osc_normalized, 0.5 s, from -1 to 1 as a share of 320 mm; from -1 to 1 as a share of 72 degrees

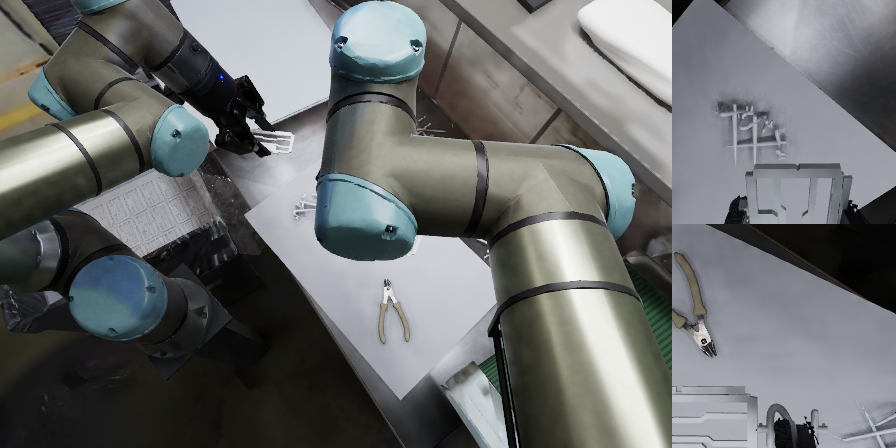R 340 147 237, 0 0 -100, -35 94 0, 4. L 340 376 193, 30 -39 -87, 80 60 0, 46. Camera 142 3 760, 28 27 -92, 70 -71 1

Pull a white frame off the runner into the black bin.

[0.000, 0.000, 0.000, 0.000, 0.000, 0.000, 1.00, -0.174, 0.501, -0.207, 0.001, 0.002, 0.273, 0.86]
